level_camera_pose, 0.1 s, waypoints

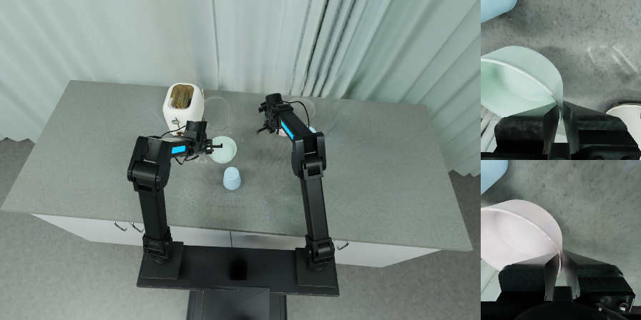R 154 973 712, 5 91 42, -90 22 -38, 3. L -129 969 602, 27 83 48, -96 22 15, 3. Camera 1072, 0 87 49, 100 0 0
R539743428505591542410522462003 L468742400527583548404522515003

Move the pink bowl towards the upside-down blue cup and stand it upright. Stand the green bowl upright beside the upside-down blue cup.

R537742423505590542410523462000 L464740397527584548404522515000
